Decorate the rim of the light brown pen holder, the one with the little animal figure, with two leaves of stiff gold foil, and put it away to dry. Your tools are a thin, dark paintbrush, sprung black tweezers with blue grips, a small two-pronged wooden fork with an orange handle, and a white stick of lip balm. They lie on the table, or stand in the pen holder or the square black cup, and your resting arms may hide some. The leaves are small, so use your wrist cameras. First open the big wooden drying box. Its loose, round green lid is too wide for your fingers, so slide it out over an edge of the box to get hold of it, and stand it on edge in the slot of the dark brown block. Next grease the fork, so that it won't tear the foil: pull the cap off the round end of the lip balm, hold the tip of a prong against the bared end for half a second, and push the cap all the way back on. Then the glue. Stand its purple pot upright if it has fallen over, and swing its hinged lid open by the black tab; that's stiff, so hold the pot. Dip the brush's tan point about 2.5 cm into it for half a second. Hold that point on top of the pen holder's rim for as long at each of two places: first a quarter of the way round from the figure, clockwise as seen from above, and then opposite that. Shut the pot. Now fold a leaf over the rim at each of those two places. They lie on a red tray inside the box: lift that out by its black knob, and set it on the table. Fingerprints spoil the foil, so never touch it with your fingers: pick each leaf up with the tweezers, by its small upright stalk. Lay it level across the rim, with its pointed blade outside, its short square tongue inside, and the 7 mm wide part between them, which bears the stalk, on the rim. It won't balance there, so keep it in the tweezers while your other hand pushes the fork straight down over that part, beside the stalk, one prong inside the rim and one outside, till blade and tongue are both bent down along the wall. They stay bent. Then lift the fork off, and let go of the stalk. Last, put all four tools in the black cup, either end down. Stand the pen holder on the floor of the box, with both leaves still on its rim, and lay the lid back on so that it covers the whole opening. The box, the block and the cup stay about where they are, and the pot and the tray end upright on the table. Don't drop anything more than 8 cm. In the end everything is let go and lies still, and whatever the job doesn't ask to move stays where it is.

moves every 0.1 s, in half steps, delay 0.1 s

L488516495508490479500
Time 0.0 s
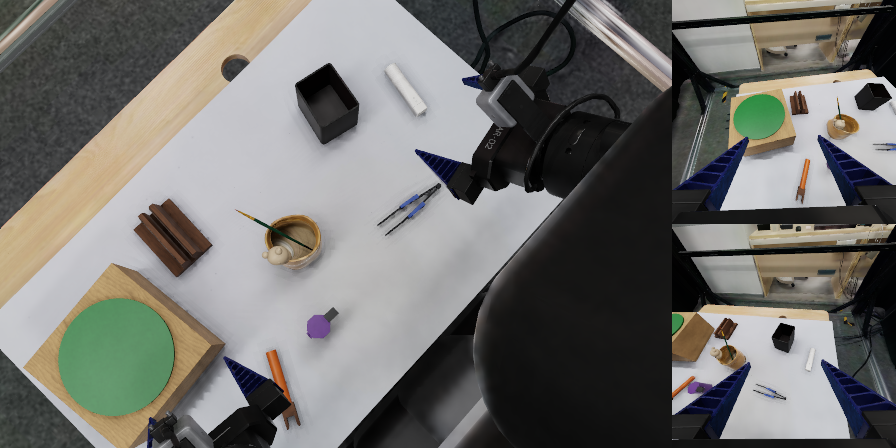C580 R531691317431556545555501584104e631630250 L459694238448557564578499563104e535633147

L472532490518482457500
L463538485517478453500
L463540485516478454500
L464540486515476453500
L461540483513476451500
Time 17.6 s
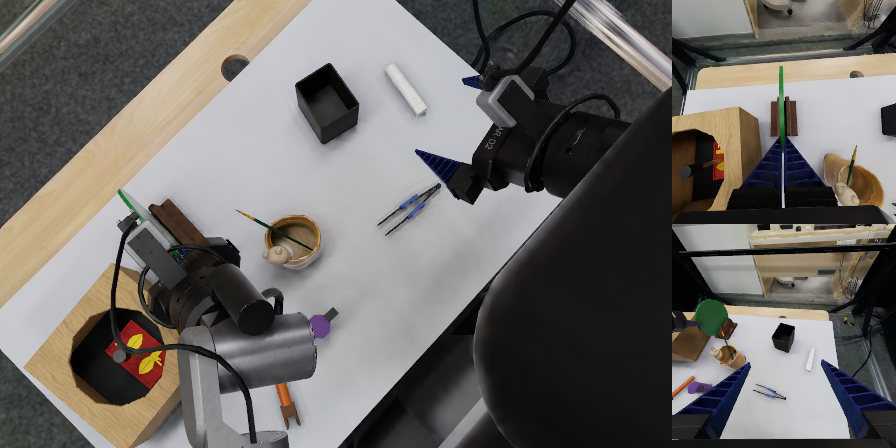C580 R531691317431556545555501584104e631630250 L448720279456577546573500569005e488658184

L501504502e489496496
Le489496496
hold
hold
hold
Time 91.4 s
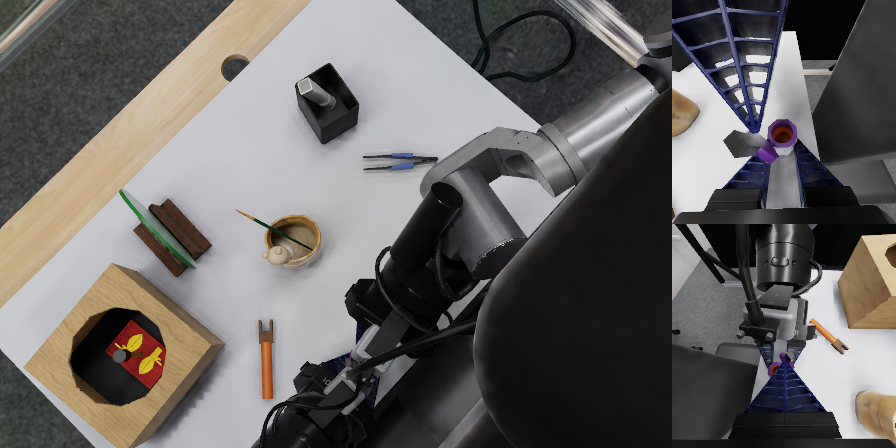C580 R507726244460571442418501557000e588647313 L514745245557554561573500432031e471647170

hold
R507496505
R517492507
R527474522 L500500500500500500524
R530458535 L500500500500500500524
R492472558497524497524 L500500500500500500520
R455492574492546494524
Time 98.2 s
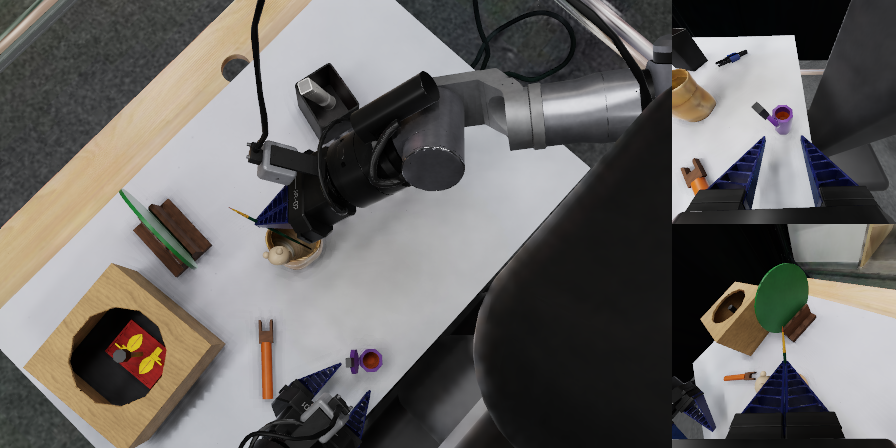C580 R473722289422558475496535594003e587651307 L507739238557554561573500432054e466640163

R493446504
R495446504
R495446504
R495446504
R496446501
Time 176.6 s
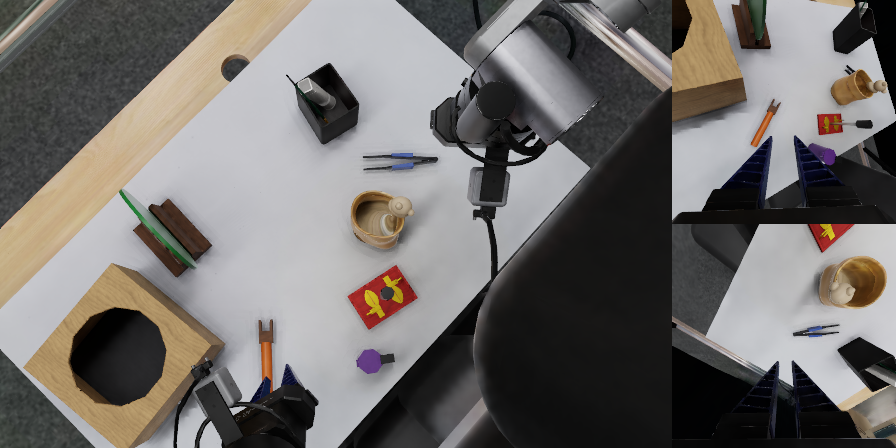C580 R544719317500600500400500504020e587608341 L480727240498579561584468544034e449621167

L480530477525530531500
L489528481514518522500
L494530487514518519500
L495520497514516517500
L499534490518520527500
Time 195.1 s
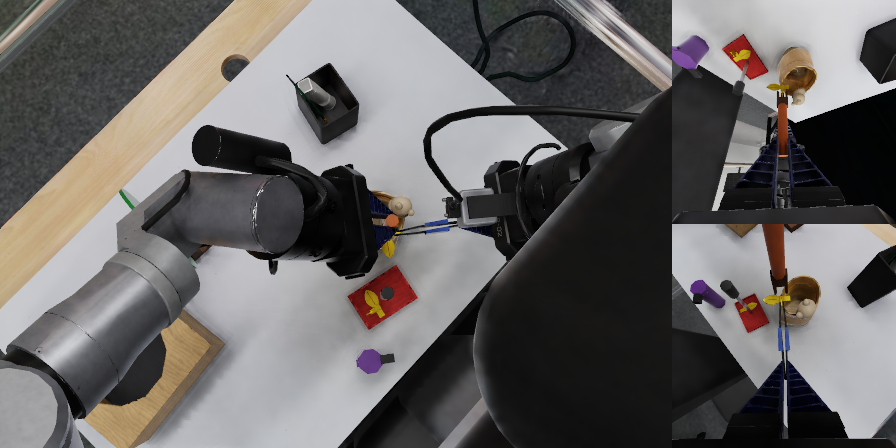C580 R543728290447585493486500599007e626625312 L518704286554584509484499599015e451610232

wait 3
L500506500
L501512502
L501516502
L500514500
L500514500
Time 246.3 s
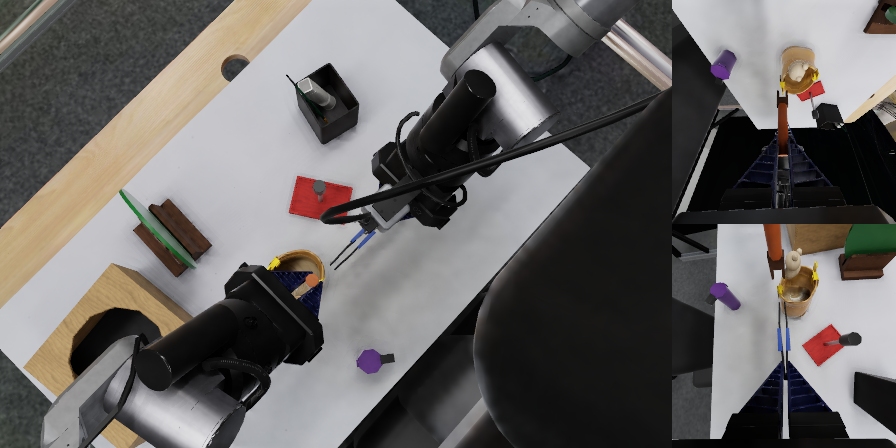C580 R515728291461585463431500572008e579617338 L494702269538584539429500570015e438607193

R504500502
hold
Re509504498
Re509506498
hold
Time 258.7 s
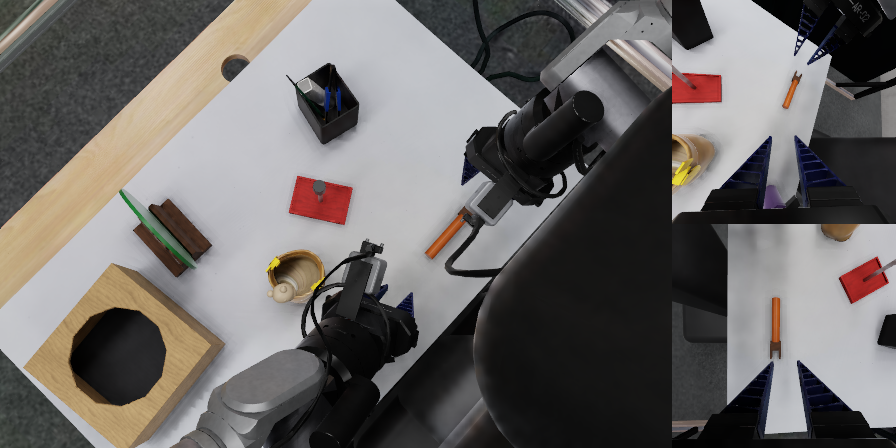C580 R549736300471592475424494565036e602615335 L521729266545574550589464472035e449630205

R502508496 L436458426458458494500e460438448
R504502499 L438456429459454493500
R503500497 L435454432462452496500
R503500497 L462474459479474497500e487466461
R503500497 L492490488496496498500e497496479
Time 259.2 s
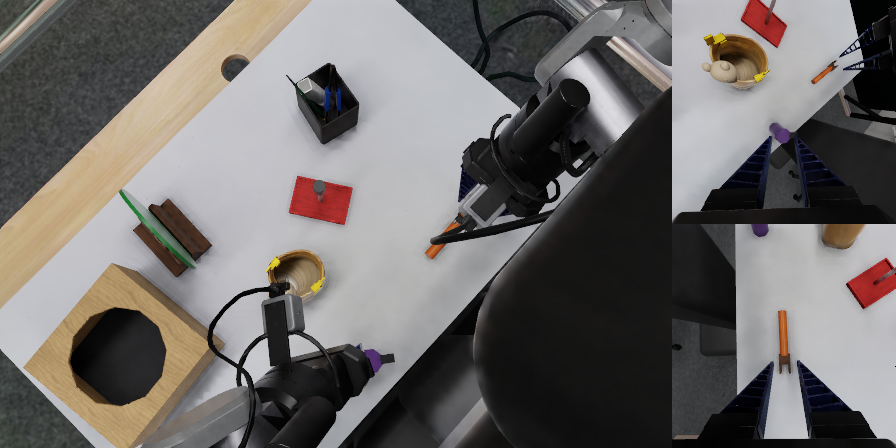C580 R548738297471591469426499568036e599617336 L504720248533587536588458522035e440614196

R503500497
R503500497
R503500497
R504500499
hold
hold
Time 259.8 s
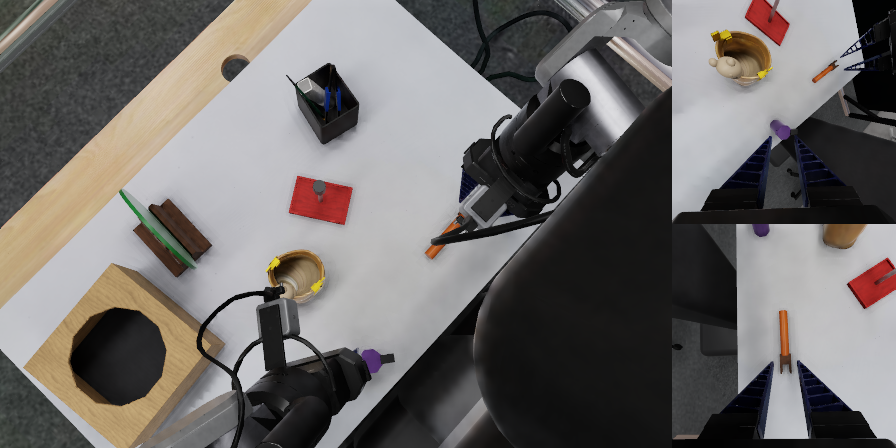C580 R549738296471591469426500568036e599617335 L504719247533588535588458524035e440613193

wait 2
R502516499
R503532500
R504540499
R506540500
R504530499
R504522499
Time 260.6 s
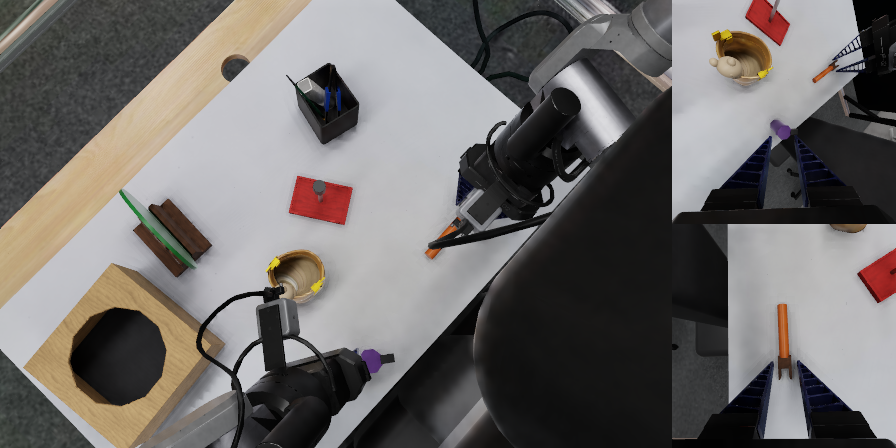C580 R549745297471591469426499567036e596622334 L504719247533588535588458524035e440613193

R502512499
R503506497
R500502497499500498465
R500500497499500498465
R497500500500500500479e506502498
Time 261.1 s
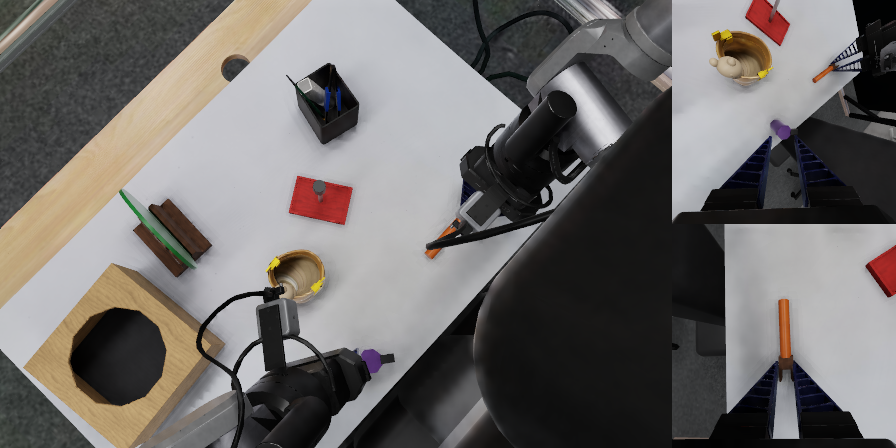C580 R549748297472591469426500568021e595623333 L504719247533588535588458524035e440613193

R499500498500500500482
R497500500498502501481
R497500500498500501481
hold
hold
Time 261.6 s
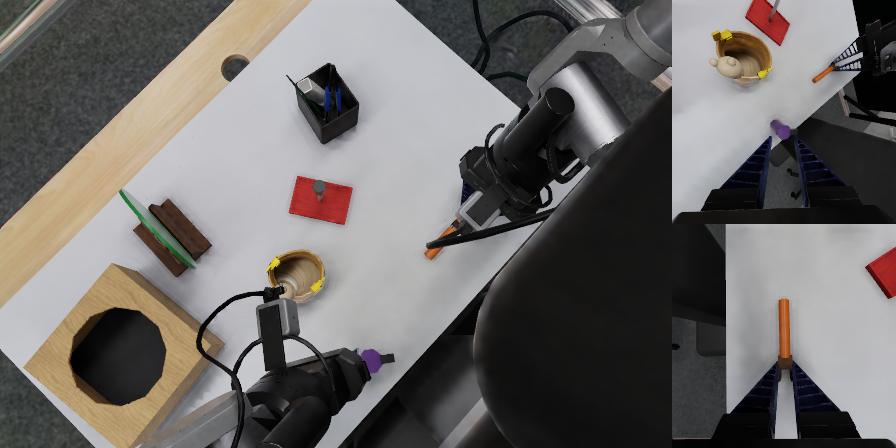C580 R549748297472591468426501567020e595623333 L503719247533588535588458524035e440613193

R498486501
R498470501
R497462500
R492462499
R491476502
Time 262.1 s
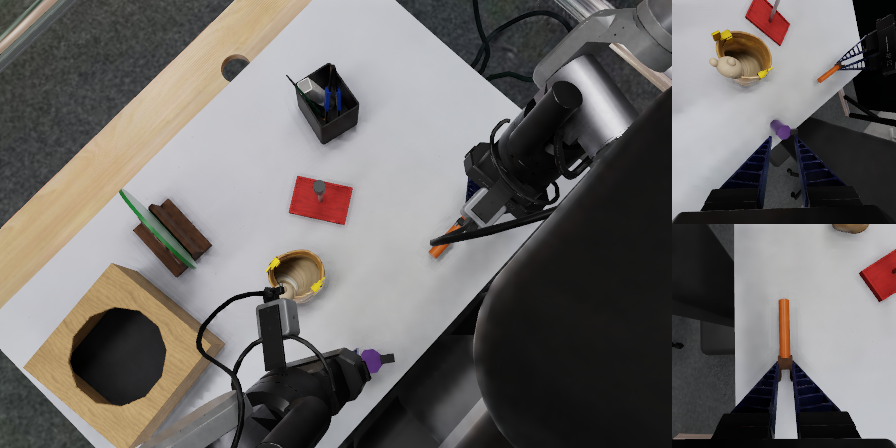C580 R550742296472591468426501567020e597620335 L503719247533588535588458524035e440613193

R493492501
R494498502e507504496
R496498501
hold
hold
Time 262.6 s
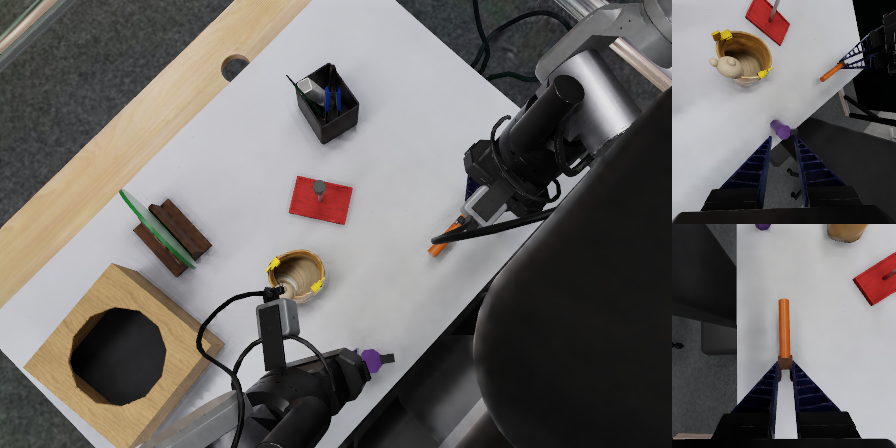C580 R550740297472591468426501567020e599618335 L503719247533588535588458524035e440613193

hold
hold
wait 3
R498476501498528494490
R498452501494554490490
R496440495489560491490
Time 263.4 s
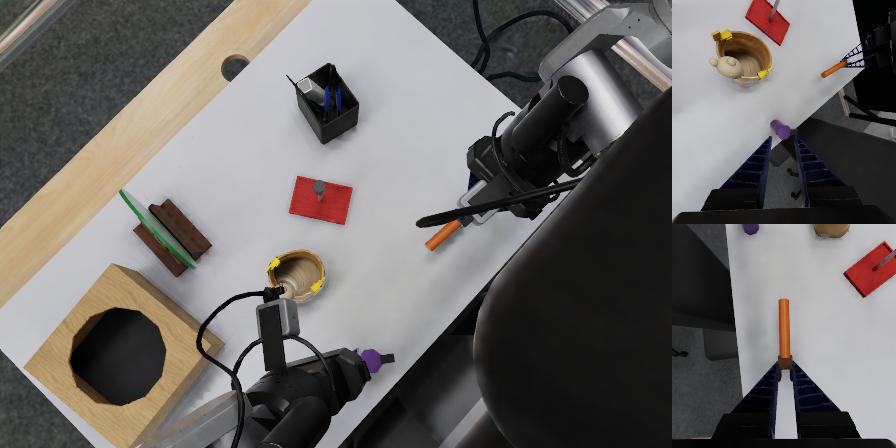C580 R550737297471591471437504577020e603617334 L503719247533588535588458524035e440613193

R496438495486558491490
R496440498486558493490
R496440498486560493490
R499440496486560493490
R496440495486558496490
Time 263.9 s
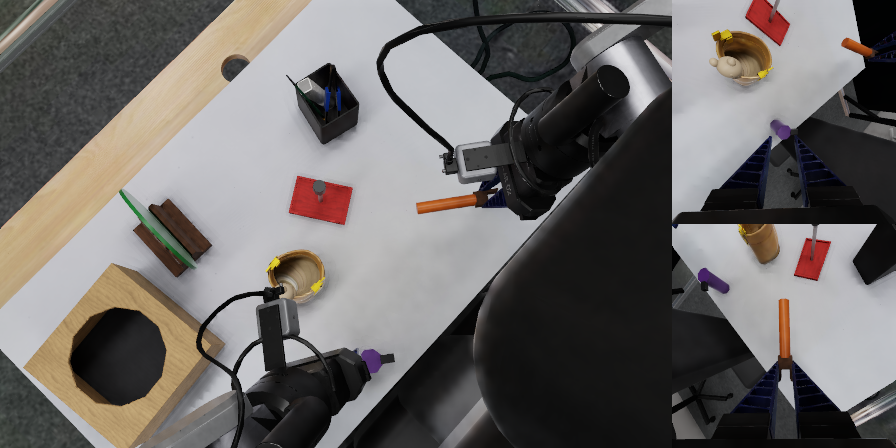C580 R549723297465591478484517597020e614610331 L503719247533588535588458524035e440613193

R496440498485558498490
R494440502483558496490
R485444508482558497490
R475450511483558499490e521480487
R465462520482558500490e516498488
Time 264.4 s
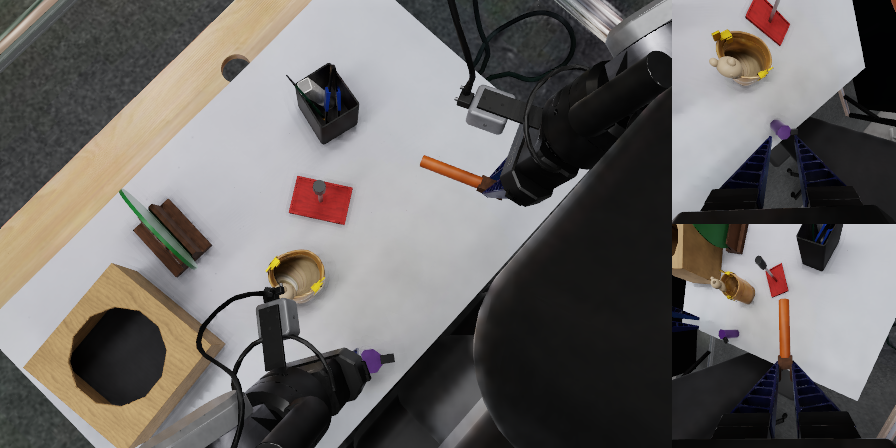C580 R547707299458590488544532584020e622601328 L503719247533588535588458524035e440613193

R456472525481560503490
R451484532481558503490
R450492531480556504490
R451500535478558506490
R450502533478558506490
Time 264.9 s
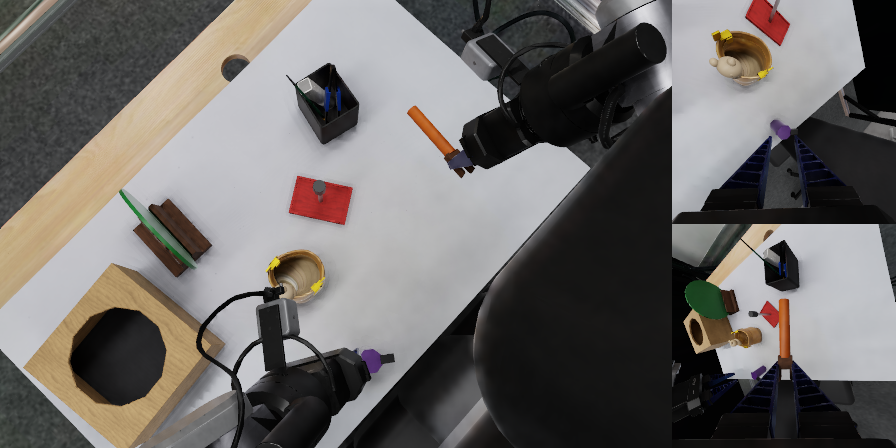C580 R536701306452588496579545542020e624606326 L503719247533588535588458524035e440613193

R451502535478558506490
R450498533475558508490
R452500534475558508490
R451502535475556508490
R451500535475556511490
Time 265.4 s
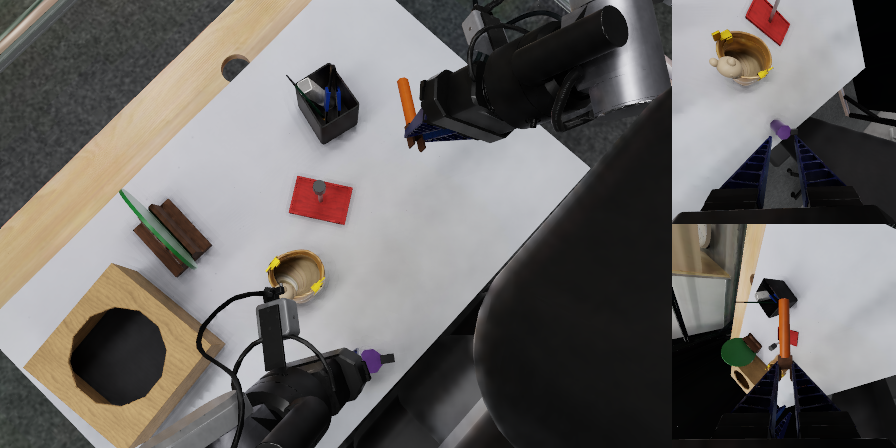C580 R524701314447585504584553490020e623618321 L503719247533588535588458524035e440613193

R449500536474556512490e488572452
R451502535472556514490e482572446
R451500535471556515490
R452500534471554515490
R451500535472554517490
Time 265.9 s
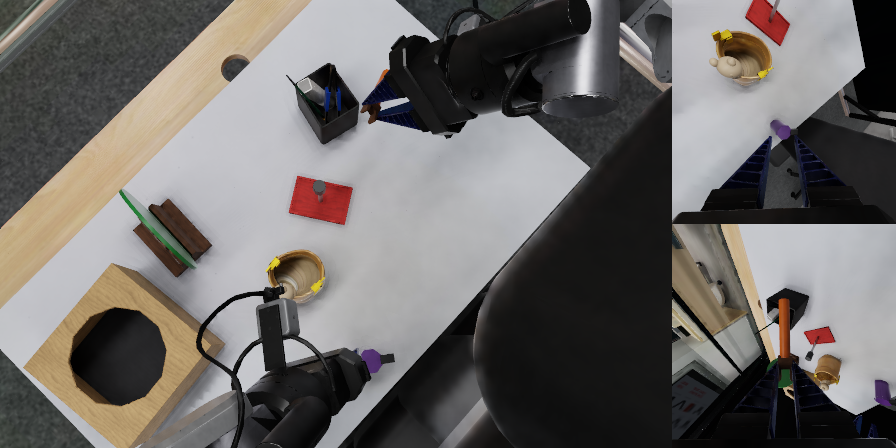C580 R510701323441580512555551433020e618637308 L503719247533588535588458524035e440613193

R448500535472552517490
R450500533470552518490
R448498535469552519490
R450498533467550520490
R448498535469548522490e435544440
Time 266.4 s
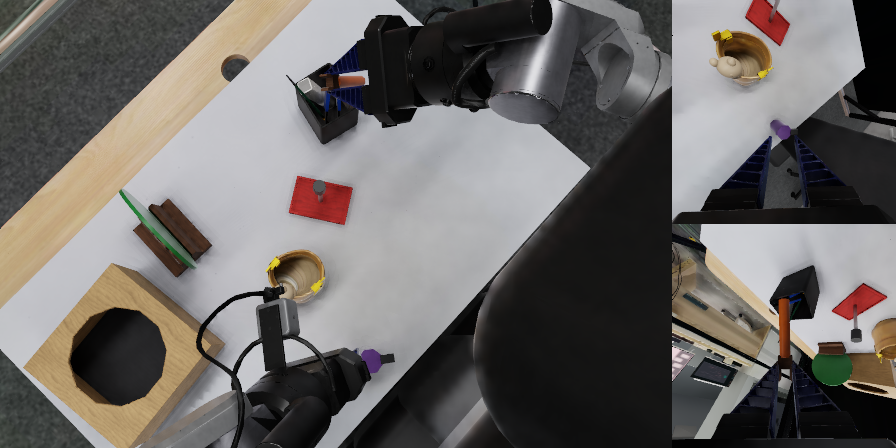C580 R498702331437575520512535407020e608650296 L503719247533588535588458524035e440613193

R448500535467548523490e432538443
R453508531466550525490
R455514531467548523490
R475510514481526514490e471508488
R491500505495506504490e501498510
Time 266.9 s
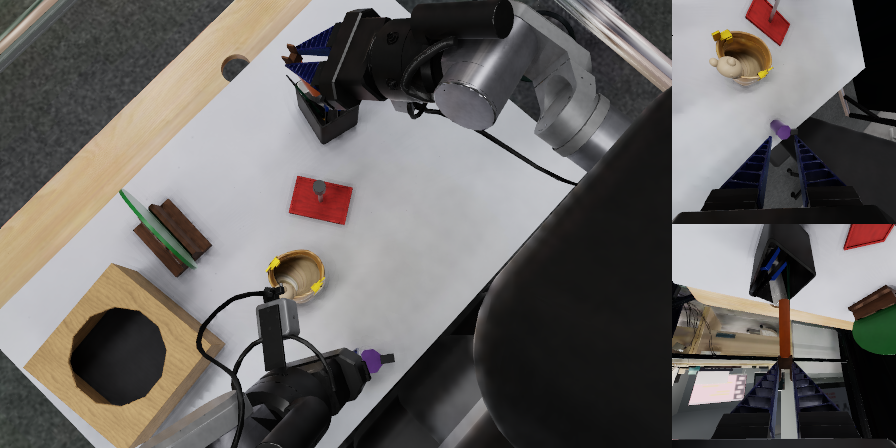C580 R486703339433569527464502407020e592658282 L503719247533588535588458524035e440613193

R495500497
R492500494
R496502495
R496500495
R495500494
R495500494
R495500494
R495500494
R495500494
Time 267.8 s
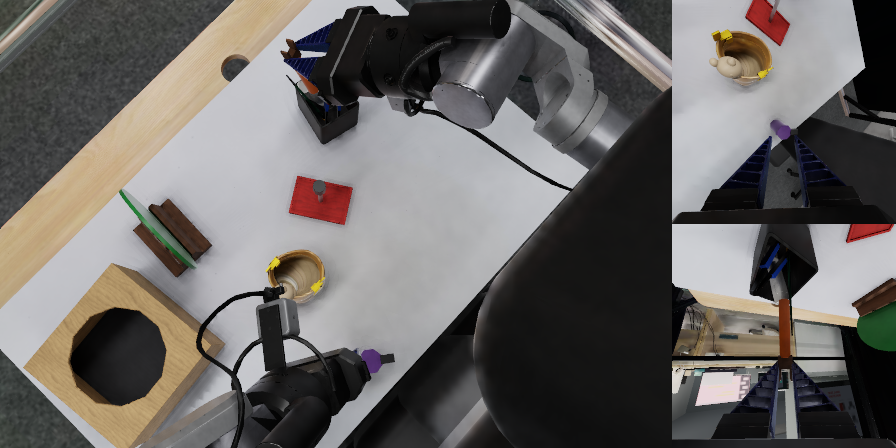C580 R486703340433568528461500408020e592658283 L503719247533588535588458524035e440613193

R496498495
R496498498
R496498498
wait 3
R500504497
R500508497
R503512497
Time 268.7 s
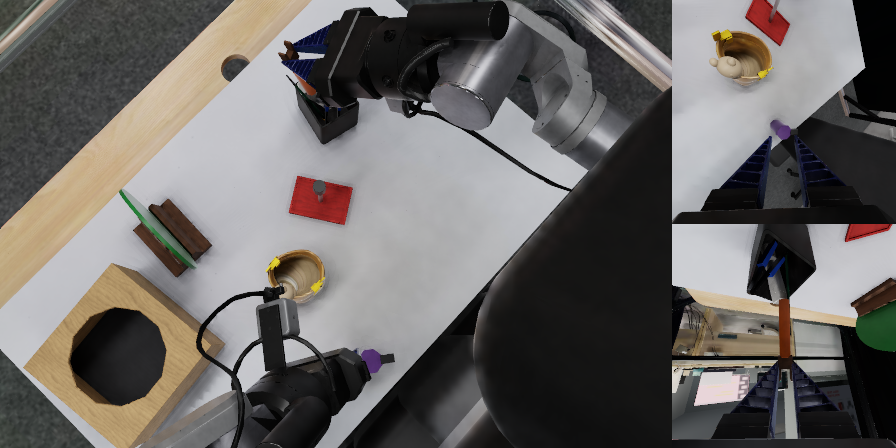C580 R485703340432568528462500408020e592658283 L503719247533588535588458524035e440613193

R505514496e520492523
R505514496e524492527
R503514497
R506516498
R510518499
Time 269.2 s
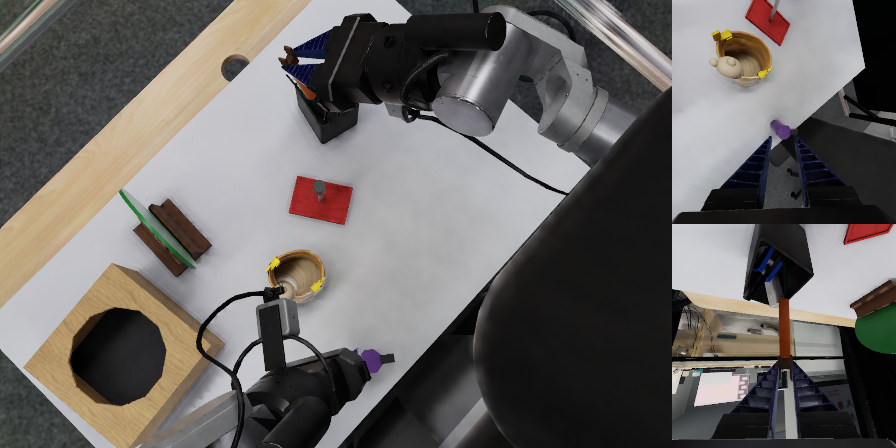C580 R485705339432568528462499408020e594657286 L503719247533588535588458524035e440613193

R507514499e513494512
R507514499e513494515
R504512499
R503510500
R504512499
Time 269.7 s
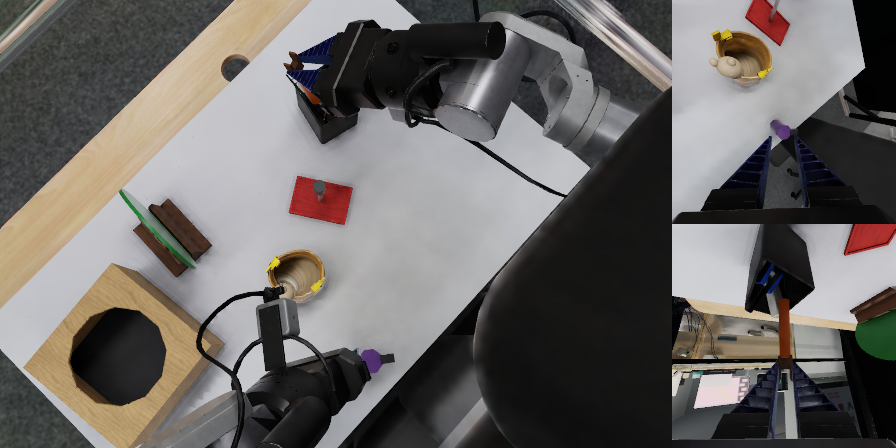C580 R486709339432568528462500408020e596656288 L503719247533588535588458524035e440613193

R504512499
R507514499
R507514499e511496509
R507514496e509496511
R506514498
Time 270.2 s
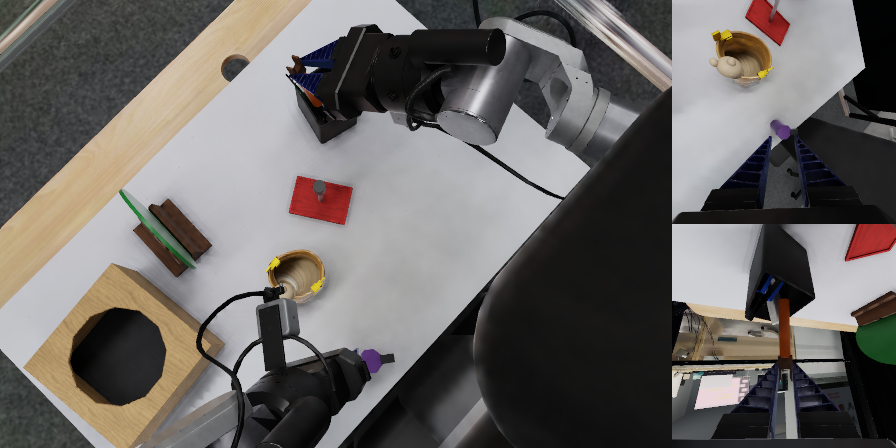C580 R487712338432568528461499408020e597656288 L503719247533588535588458524035e440613193

R504512499
R506514500
R506514498
R506510498
R506510498
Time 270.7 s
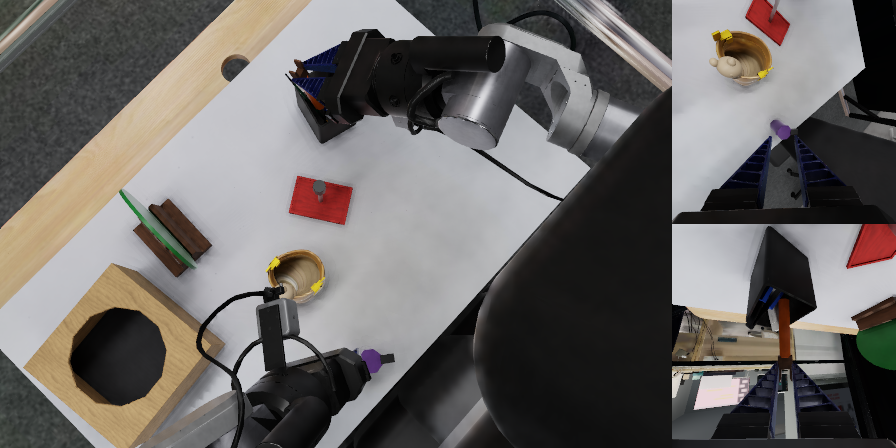C580 R488714338432568528462500408020e597656289 L503719247533588535588458524035e440613193

R506514498
R507516496
R507514496
R506514498
R506514498
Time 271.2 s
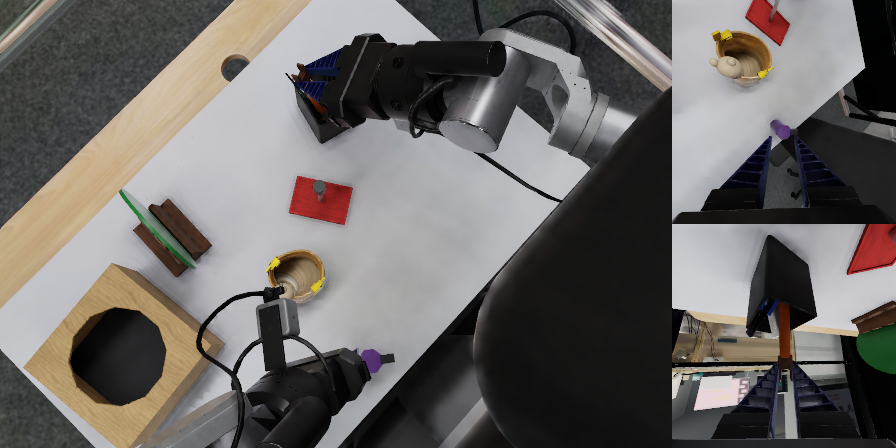C580 R488717338432568528462500408020e598656289 L503719247533588535588458524035e440613193

R506514498
R506514498
R506510498e507496508
R506510498e507496508
R504510499
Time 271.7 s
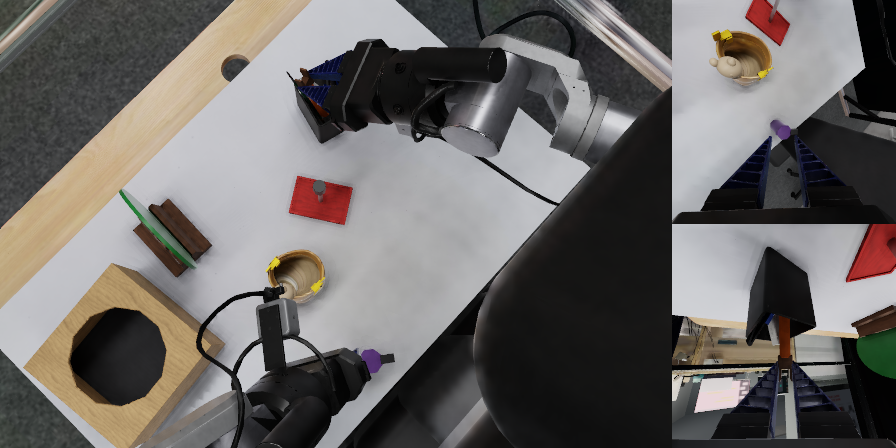C580 R489719337432568528461499408020e598656289 L503719247533588535588458524035e440613193

R504512499
R506512500
R504512499
R504512499
R504512499
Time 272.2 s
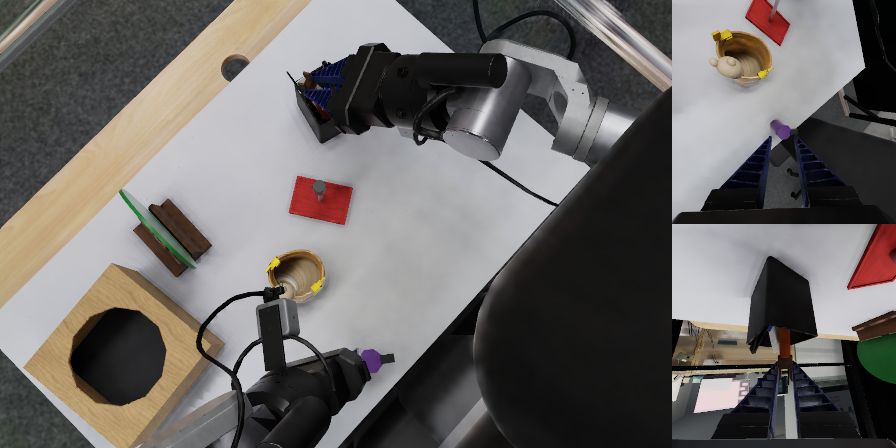C580 R490722337432568528462500408020e598655289 L503719247533588535588458524035e440613193

R504510499
R504510499
R504510499
R504512499
R504512499
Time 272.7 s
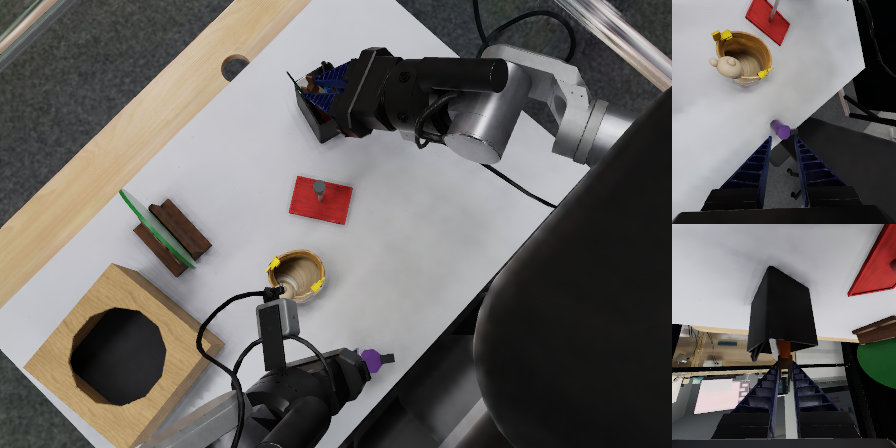C580 R491725337432568528462500408020e598655289 L503719247533588535588458524035e440613193

R503510497
R502504499
hold
hold
hold
R500500500500500500514 L489508533484480503489
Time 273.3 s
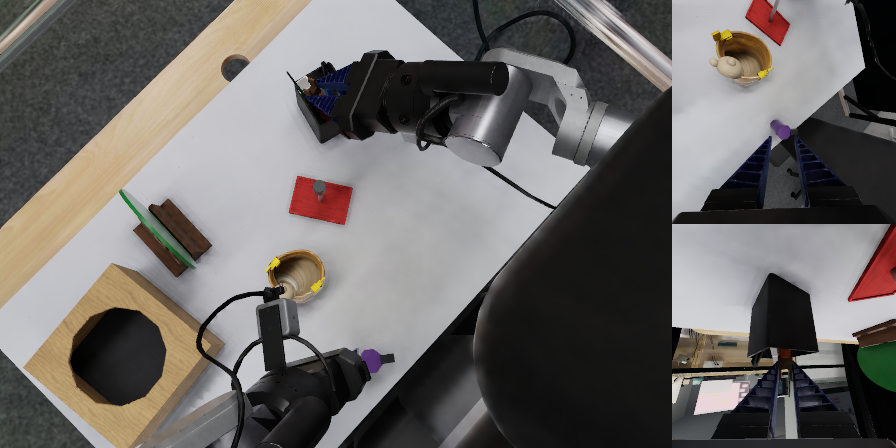C580 R492726337433568528462500408020e598655289 L503719247533588535588458524035e440613193

R500500500500500500513 L477514568467460508489
R500500500500500500511 L471510594467456511493
L467512590468454512500e533532583
R509474498 L466514588471454515500e542540575
R518450493 L472516586471450515500
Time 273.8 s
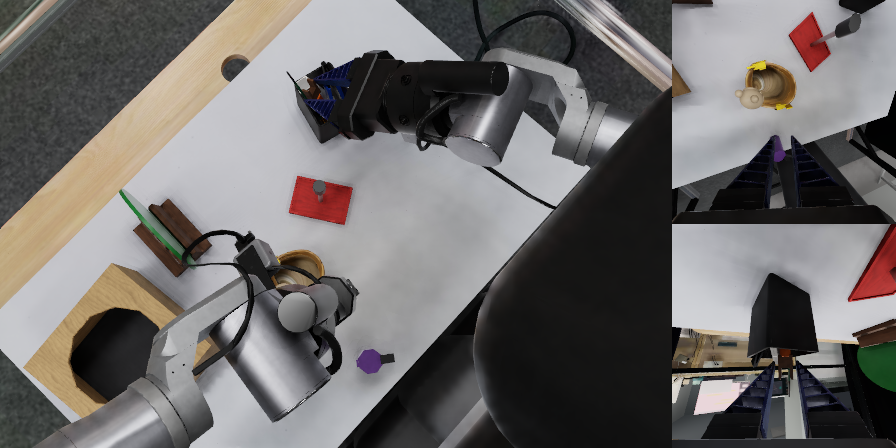C580 R492725336432568528462500408032e599655289 L498722263516597516573477564025e446618215

R536430493501502502540 L468514589473450518500
R546420489501502502540 L464512590476450521500
R558414484500502500540 L478508554486472515500
R564408482502500499539 L490502519497492505500
R542444490503500500526 L494500500
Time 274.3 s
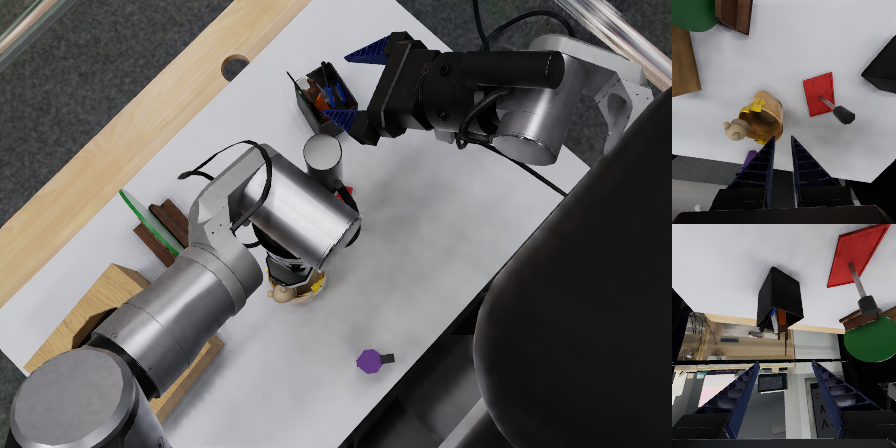C580 R500709332432568527462499408077e611651285 L493725280500600500548500588025e459622234

R514480501501502502511e511496482
R504500505e497504487
R504500505
R505500503
R504500505
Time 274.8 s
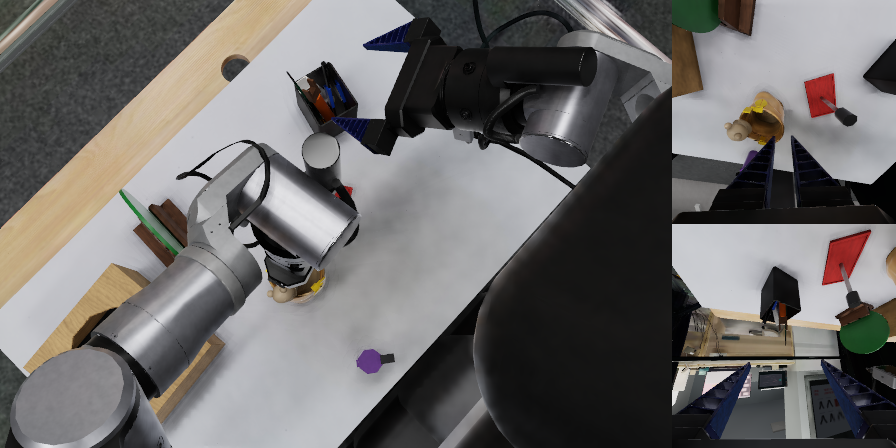C580 R505702330432568528462499408103e616649282 L492726280500600499547500588025e459622234

R504500505
R505500506
R505500506
R504500505
R504500505
R504500505
R504500505
R504500505
R504500505
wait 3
L506516498500504500500
L510532494500508500500
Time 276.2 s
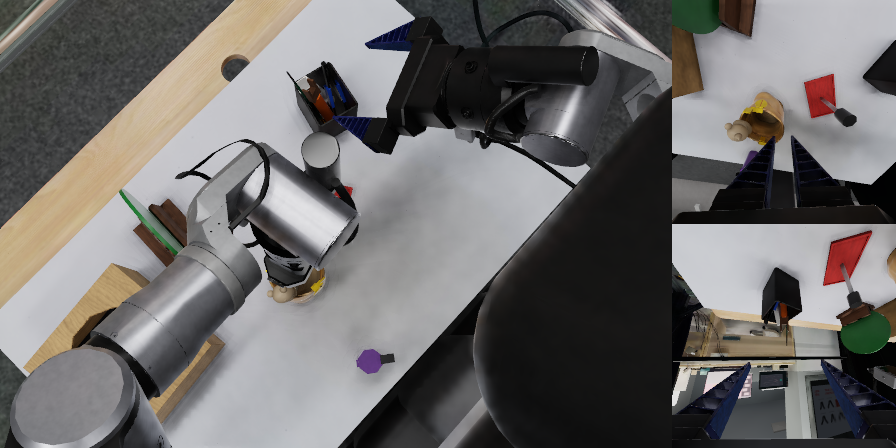C580 R505702331432568528461500408103e616649282 L492725280500600499547501588025e459622234

L509540492
L503540495
L500532497
L500522497
L499512498
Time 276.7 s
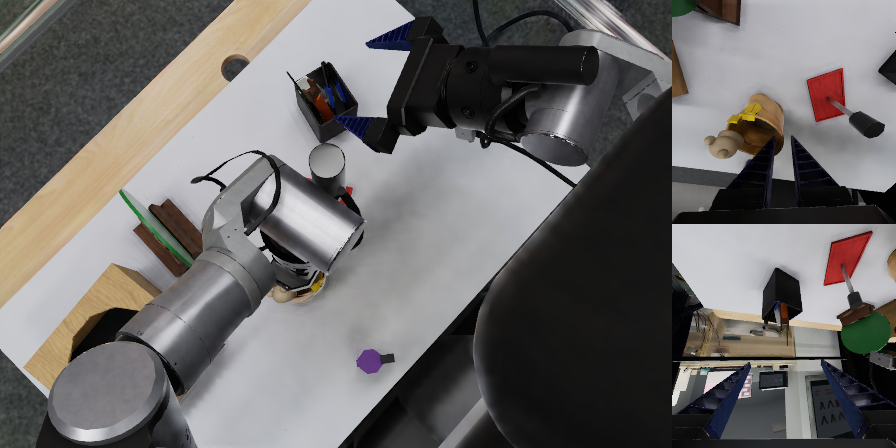C580 R505702331432568528461500408103e616649282 L493734280500600499550501587025e463627235

L500506497
L502502499502502499475
L502502499502502499475
L500502497500500500488
hold
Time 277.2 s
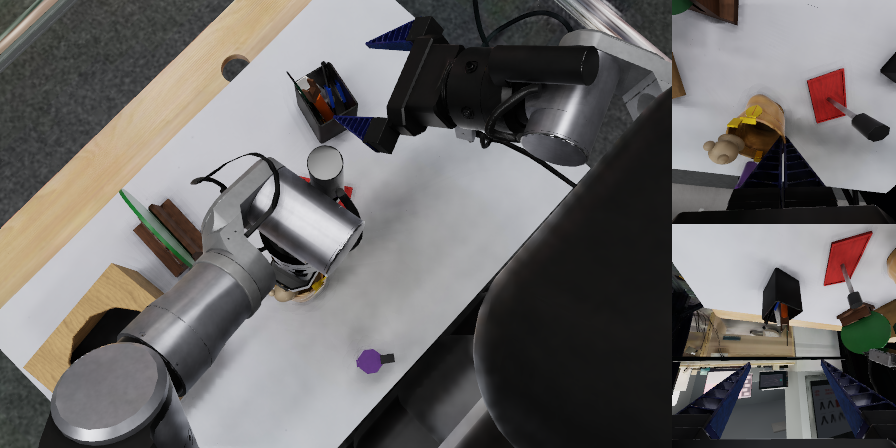C580 R505702331432568528461500408103e616649282 L493735280500600500550500586005e463628235

hold
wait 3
L502472499
L502442499
L500456506
L503486503e493502492
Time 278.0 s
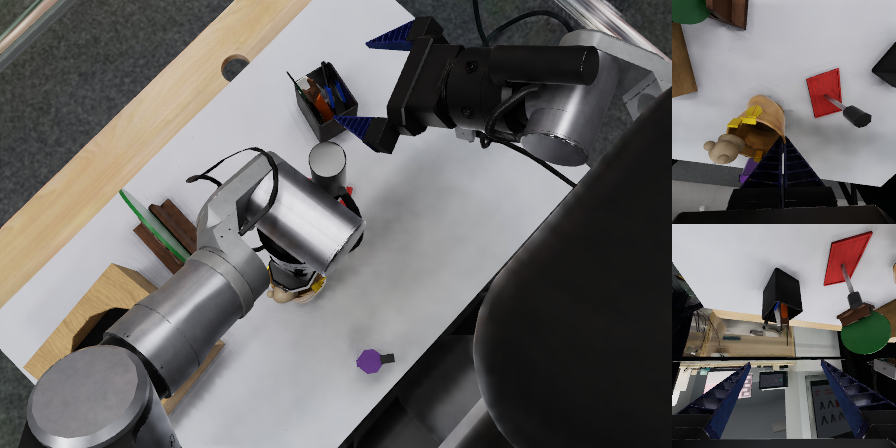C580 R505702331432568528461500408103e616649282 L493728279500600500550500587005e460625234

Le499508493
hold
hold
hold
L500466500
L500434500
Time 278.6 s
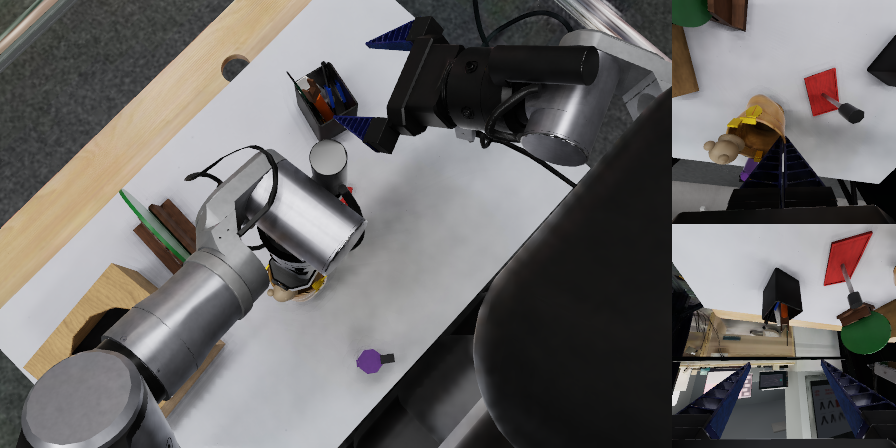C580 R505702331432568528461500408103e616649282 L493728279500600500550500586005e460625234

L500420506503504500496
L500420503
L490422498
L482424495e473470481
L461444483500502500496e468478467
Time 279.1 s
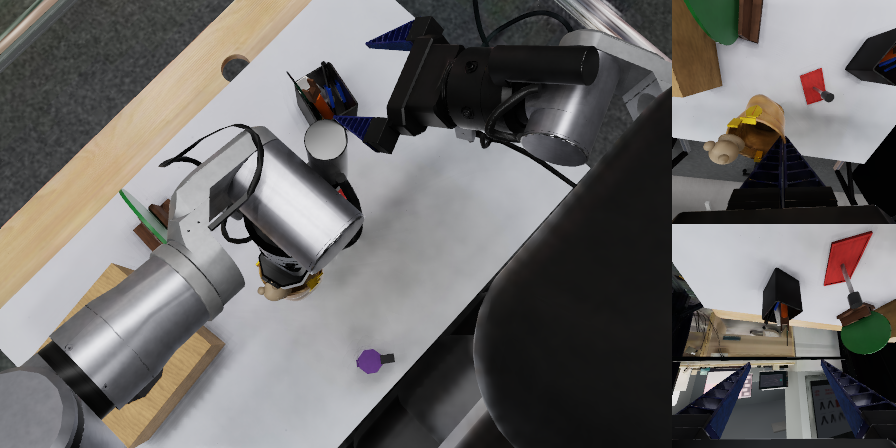C580 R505702331432568528461500408103e616649282 L492707278500600500551500586005e452614231

L449460475
L434480467500502500496
L434492467
L434500464
L434500467
